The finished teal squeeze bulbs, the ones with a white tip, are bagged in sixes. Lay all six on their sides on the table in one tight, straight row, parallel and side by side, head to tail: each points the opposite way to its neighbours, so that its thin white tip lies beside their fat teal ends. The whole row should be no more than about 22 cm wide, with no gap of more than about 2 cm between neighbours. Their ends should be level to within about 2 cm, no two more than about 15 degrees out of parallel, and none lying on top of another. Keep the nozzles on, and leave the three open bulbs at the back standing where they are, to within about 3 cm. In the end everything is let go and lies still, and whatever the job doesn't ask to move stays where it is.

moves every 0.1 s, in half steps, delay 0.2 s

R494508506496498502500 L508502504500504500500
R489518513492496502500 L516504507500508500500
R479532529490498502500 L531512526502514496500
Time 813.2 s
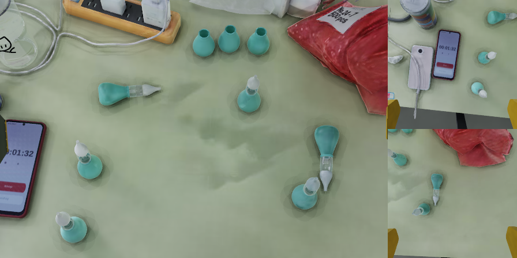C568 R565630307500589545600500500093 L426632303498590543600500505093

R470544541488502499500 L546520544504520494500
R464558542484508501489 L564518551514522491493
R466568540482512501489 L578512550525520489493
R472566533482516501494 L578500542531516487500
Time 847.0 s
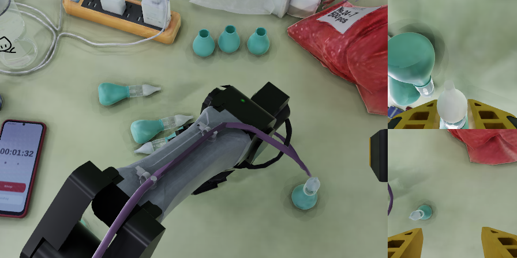C568 R560646306498587549600499504048 L487696317457588520527534410019

L497510520504492500500
L497508512
L500508506500498502500
R488508495498494502500 L498504504
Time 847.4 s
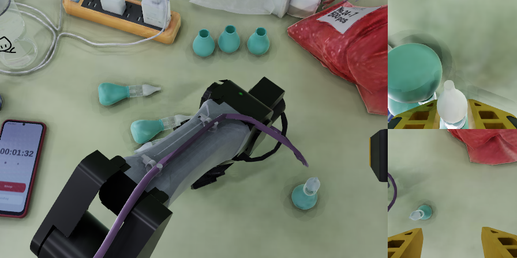C568 R560646306498587549600499504048 L487699320456588519531534411019

R478514491498490502500 L498502504
R458514496502484504500 L498502504502500500514
R442512501508478506500 L498502504502500500508
R424518496514480507500 L496492498
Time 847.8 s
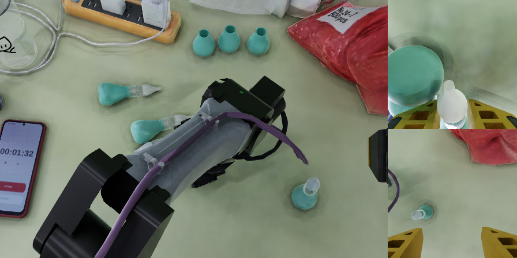C568 R558646306496587549600500507048 L487699320456588519530534411023

R418518494522484507500 L496482492502502498500
R428514498524492507500 L495478488
R434510503525496511500 L505464486504506490500
R436512507527496513500 L513452483509512486500
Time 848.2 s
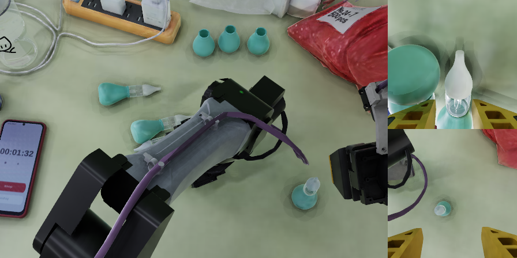C568 R543650302485586550597503524048 L487699320456588519530534411028

R428518504527492513500 L525438483511516481500
R424516502531490516500 L518428505513520473500
R422512506533490518500 L507426524512522469500
R427510508533492518500 L496432532508524468500
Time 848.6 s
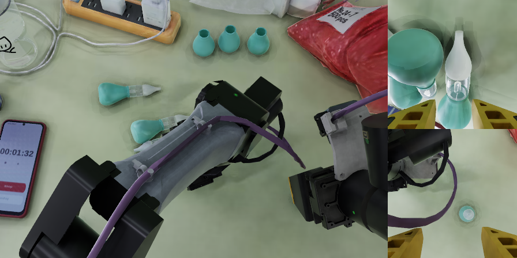C568 R531655299475581553594507535048 L486694319460589523529536411028

R425506508533490520500 L488444549508526468500
R423504510535490522500 L483456557510530466500
R429500511533490522500 L491466554510532468500
R425498510535490524500 L495466556510534466507
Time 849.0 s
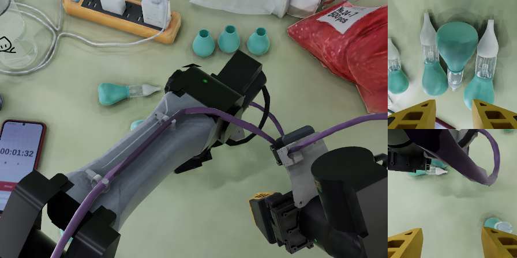C568 R518660295462574556588508548048 L482687326473592528526535410028

R422494508537488528500 L501462560512536463507
R428492506535490526500 L503460554514534465500
R427496508531490526500 L503460560514534465505
R425498510531490526500 L507462564516534465505
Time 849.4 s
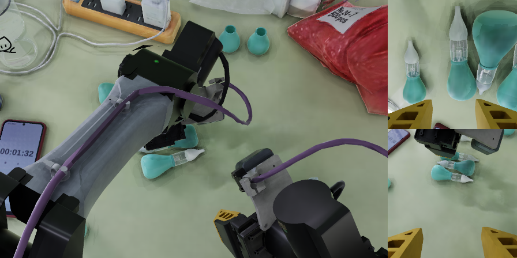C568 R506664292450566557580509560048 L476686335486594530521532408034

R424508508527488523500 L509462571516534463500
R420510502529486525500 L506472578518530463500
R416502500533484528500 L504486582520530465500
R422488500535486528500 L509506571515526471500
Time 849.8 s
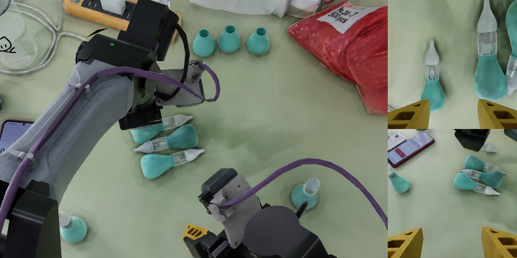C568 R495670290440559555572508569048 L472684343501594533516532407038

R420482500535484530500 L514528551507522478500
R418480498534484532500 L522532539503516484500
R426482494533484530500 L526524531505514486500
R424486490531484530500 L521514521504510490500
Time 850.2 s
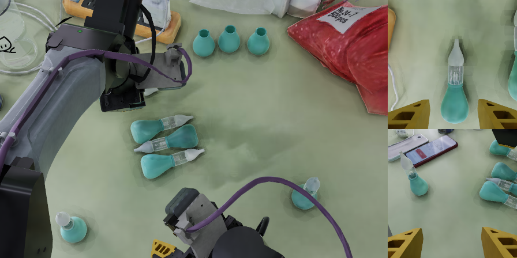C568 R482674287430550551562507578048 L468689349509594532514531406038

R422482492530484532500 L515506515502506492500
R428482492529486529500 L511500513502504492500
R428482500527488529500 L511498513504504492500
R427472508524488531500 L512496509502504492500
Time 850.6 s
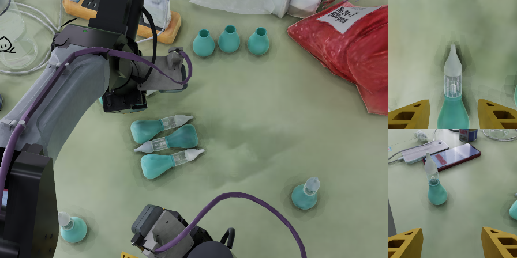C568 R471680284422543546552503585048 L469692350510595531513529405038

R427470514524490531500 L512496509504504492500
R437454515522492531500 L514496509504504492500
R447452511519492529500 L514496509504504492500
R458460508515494523500 L514496509504504492500
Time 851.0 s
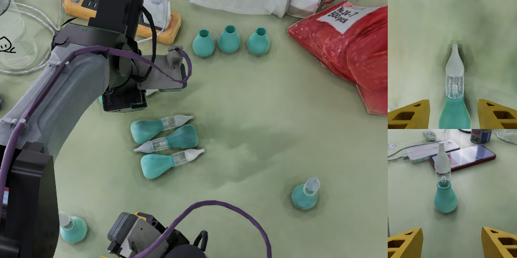C568 R462686286419538545548500588048 L469692350510595530513529405038

R466474506509496516500 L514496509504506492500
R474484505507498512500 L514496509504506492500
R478486503507498512500 L514496509504504492500
R478486503507498510500 L514496509504504492500
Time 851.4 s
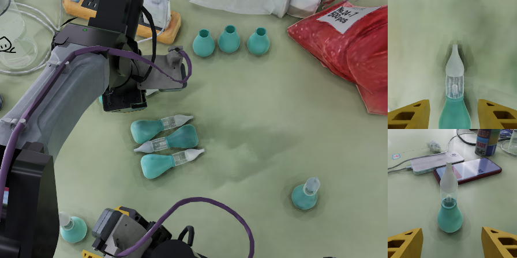C568 R457685287417533544546499589048 L469692350510595530513529405038

R480484501505498510500 L514496509504504492500
R480478505505500512500 L514496509504504492500
R482478507505502510500 L514496507504504492500
R486482505504502510500 L512496507502504494500
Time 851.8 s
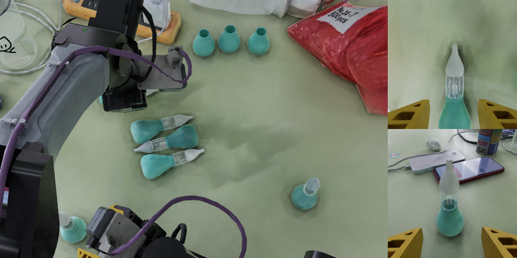C568 R455686288416533544546499589048 L469692350510595531513529405038

R490484502504502508500 L508498504
R494488500504502508500 L506498504
R496490500504502506500 L504498504
R496490500504502506500 L504498504
